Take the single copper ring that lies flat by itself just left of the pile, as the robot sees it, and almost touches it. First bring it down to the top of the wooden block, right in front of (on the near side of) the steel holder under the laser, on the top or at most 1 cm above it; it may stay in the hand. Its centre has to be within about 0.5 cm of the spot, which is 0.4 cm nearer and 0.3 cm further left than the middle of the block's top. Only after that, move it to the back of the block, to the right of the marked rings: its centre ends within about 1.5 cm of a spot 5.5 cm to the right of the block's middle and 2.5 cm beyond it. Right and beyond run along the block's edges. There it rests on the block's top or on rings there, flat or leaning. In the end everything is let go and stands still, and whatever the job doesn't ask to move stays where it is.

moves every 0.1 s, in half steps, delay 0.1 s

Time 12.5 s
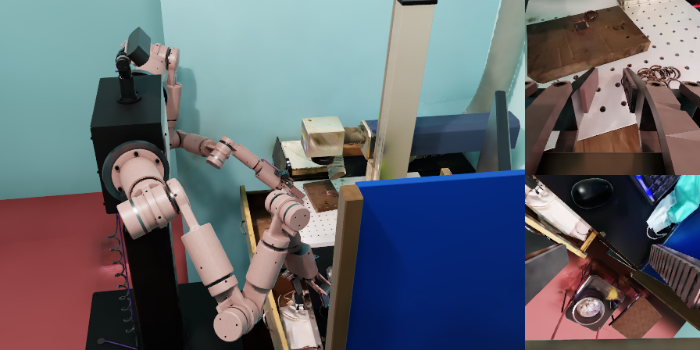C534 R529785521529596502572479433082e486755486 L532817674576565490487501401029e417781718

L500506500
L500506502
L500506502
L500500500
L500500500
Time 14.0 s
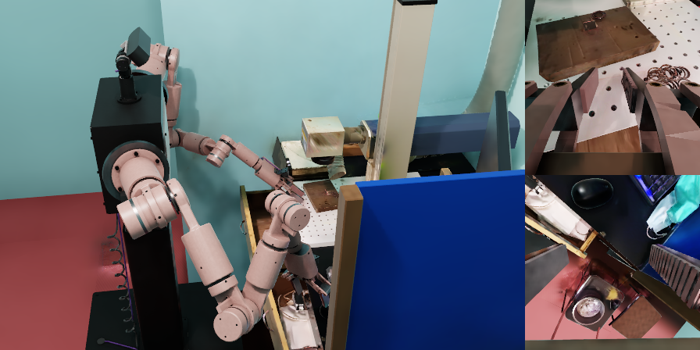C534 R529785521529596502572479433082e486755486 L532817678576564490487501401029e416781720

L499490508
L500478502
L500482486
L497488475
L497498475
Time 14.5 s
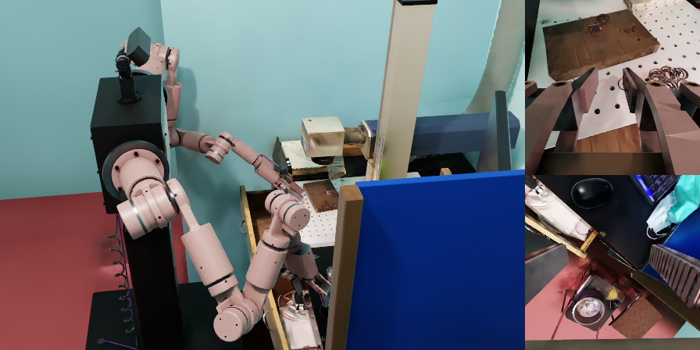C534 R529785521529596502572479433082e486755486 L531815678576565491487501401029e416781720

L499504480
L500508488
L501512496
L500508500
hold
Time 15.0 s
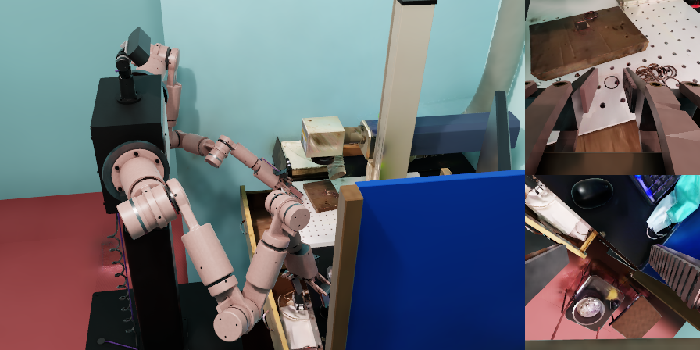C534 R529785521529596502572479433082e486755486 L530817674576565490487501401029e416781718

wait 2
L500502500
L500504500
L500506500
L500506500
L500504500
L500504500
